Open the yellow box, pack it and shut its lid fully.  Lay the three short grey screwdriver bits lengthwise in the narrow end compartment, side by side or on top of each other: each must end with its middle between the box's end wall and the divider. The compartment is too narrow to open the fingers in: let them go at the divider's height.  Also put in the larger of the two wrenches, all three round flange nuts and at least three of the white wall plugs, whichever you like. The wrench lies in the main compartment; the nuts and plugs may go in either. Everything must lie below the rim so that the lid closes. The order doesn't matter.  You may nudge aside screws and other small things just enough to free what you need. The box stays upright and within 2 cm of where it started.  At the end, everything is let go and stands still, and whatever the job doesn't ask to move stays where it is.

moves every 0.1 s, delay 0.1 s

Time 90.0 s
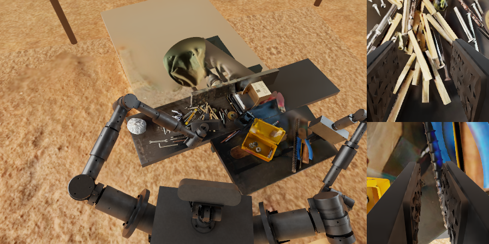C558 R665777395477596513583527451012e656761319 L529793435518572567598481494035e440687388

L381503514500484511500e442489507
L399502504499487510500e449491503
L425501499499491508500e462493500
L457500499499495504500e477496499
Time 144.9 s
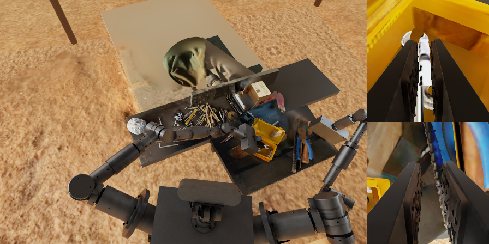C558 R665777395477596513583527451012e656761319 L610803393577564498499499400007e478711363

hold
L500500499500500501508
L500500500501500501508
hold
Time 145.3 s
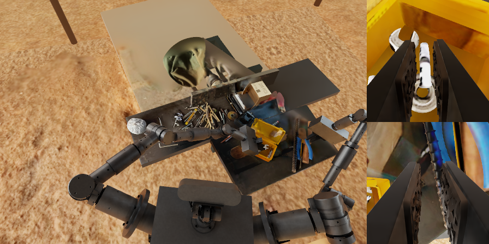C558 R665777395477596513583527451012e656761319 L611804392576565498498498400013e479712362

hold
hold
hold
L500495500
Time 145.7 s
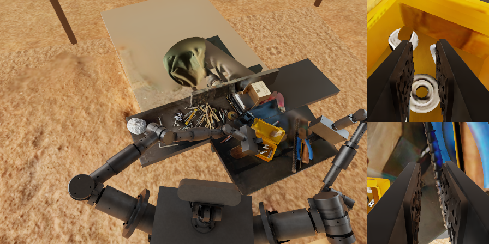C558 R665777395477596513583527451012e656761319 L611804392576565498498499400014e479711363

L500489500
L500487499500500500515
L500487500500500500515
L499488498
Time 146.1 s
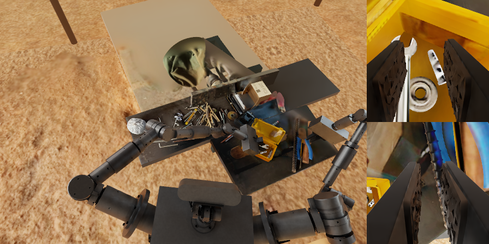C558 R665777395477596513583527451012e656761319 L610800391576565497498499400027e478706364

L498487497
L498487496
L498487497
L497488496
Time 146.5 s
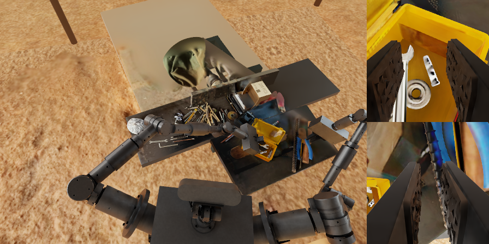C558 R665777395477596513583527451012e656761319 L609795389576565497498498400029e477700367

L497488496
L499493498
L500497500
hold
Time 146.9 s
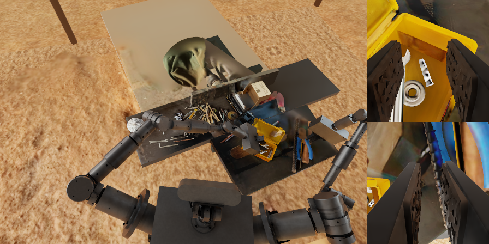C558 R665777395477596513583527451012e656761319 L609792388576565497498498400029e475696369

hold
L495501500e496499504
L482503499500501502500e487493512
L466504497499503505500e476485520
L454500494499505506500e466479525
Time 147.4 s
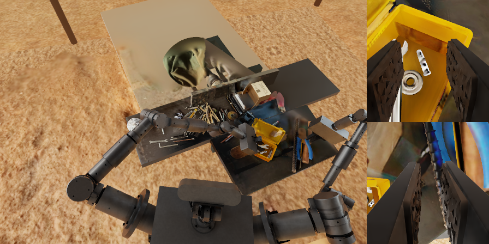C558 R665777395477596513583527451012e656761319 L603792387574567496496499400029e471693372

L450492488500507504500e458476527
L451485482500508503500e455476525
L457482479501507501500e458478520
L468481483502506499500e465482514
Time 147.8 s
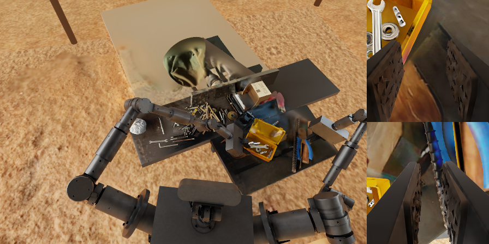C558 R665777395477596513583527451012e656761319 L583789381569571489486498401029e456684382

L479486488501504500500e478489508
L492493496e491496503
L499498500
hold
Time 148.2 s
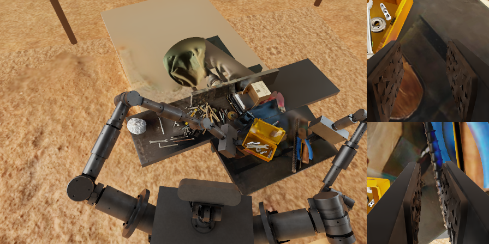C558 R665777395477596513583527451012e656761319 L575785377568572486481499402029e447680386

hold
hold
R477505522501500503500e490501511
R422512567505500509500e466501532
R373510594508498513500e447499545
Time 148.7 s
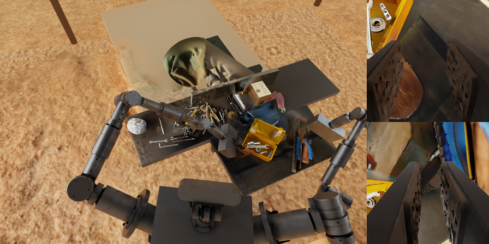C558 R657779403474595516581530450012e653761322 L575785377568572486481499402029e447680386

R415503556505498508500e465498529
R450499528502499505500e480497516
R473499517e489498509
R487499506
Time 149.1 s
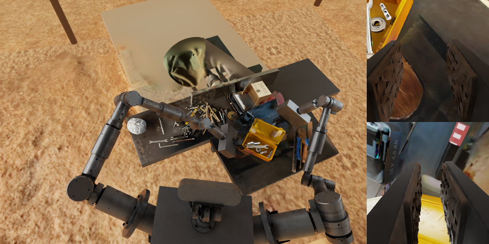C558 R624781425463590521578543454012e640760333 L575785377568572486481499402029e447680386

hold
hold
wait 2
R498499496
R495498491
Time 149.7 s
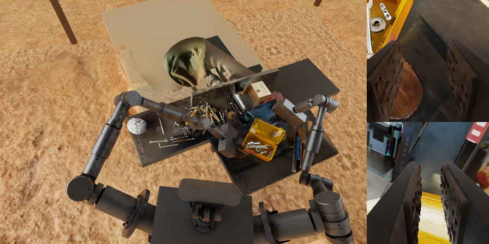C558 R622781426462590521578543455012e638760334 L575785377568572486481499402029e447680386

R494497489
R494498489
R494498490
R494497490
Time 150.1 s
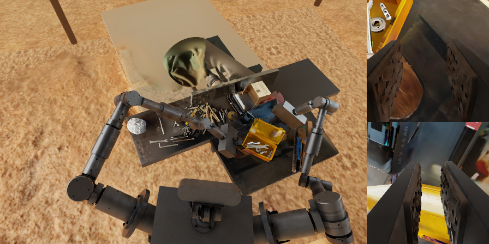C558 R620780422463590521578543455012e637762332 L575785377568572486481499402029e447680386

R494496490
R494496489
R494498489
R494499489
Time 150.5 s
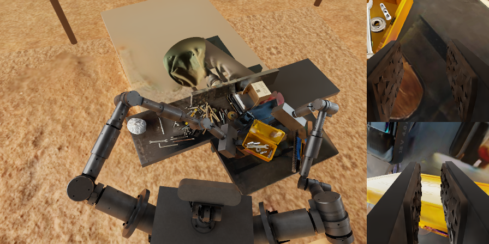C558 R618778418463590521578543455012e636764330 L575785377568572486481499402029e447680386

R494499489
R494500489
R494500489
R494501489
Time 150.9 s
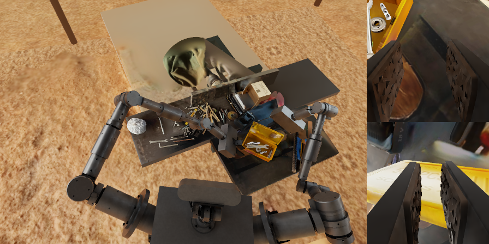C558 R615777413462590521578543455012e635766327 L575785377568572486481499402029e447680386

R494502489
R493503489
R494503489
R494504489
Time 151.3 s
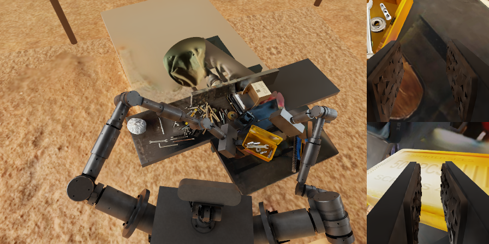C558 R613778409462590522578544454012e634768324 L575785377568572486481499402029e447680386

R494505490
R494505490
R494505490
R494506490
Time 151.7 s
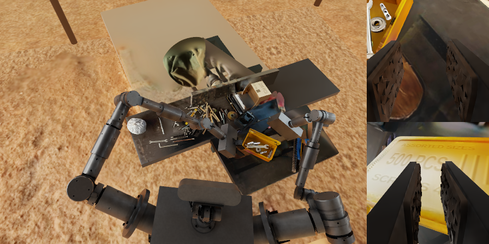C558 R611780405462590522578543454012e632770320 L575785377568572486481499402029e447680386

R494507490
R495507490
R495507491
R495508491
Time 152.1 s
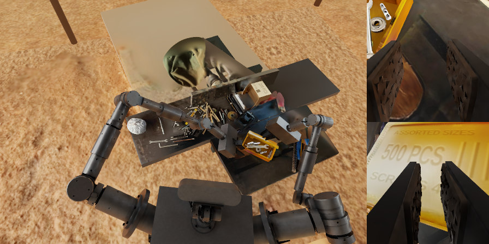C558 R608783400462590521578543454012e631773315 L575785377568572486481499402029e447680386

R495508492
R496509492
R496510492
R496510493
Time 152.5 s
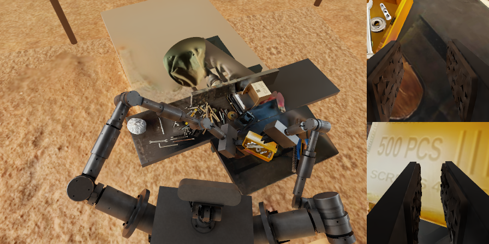C558 R606786397462590521578543454012e629775311 L575785377568572486481499402029e447680386

R496510494
R496511494
R497511494
R497511495
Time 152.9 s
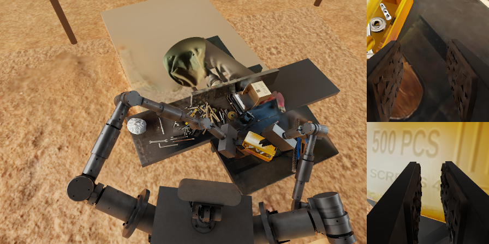C558 R605790394462590521577543454012e628777306 L575785377568572486481499402029e447680386

R498511496
R498512496
R499511497
R499509498
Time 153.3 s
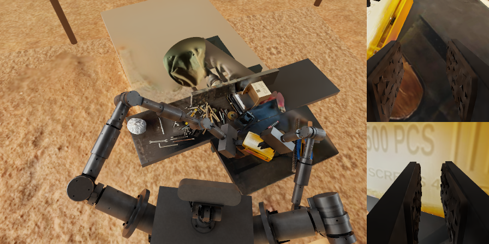C558 R604795393462590521577543454012e627778302 L575785377568572486481499402029e447680386

R499505499
hold
R501495500
R501489500
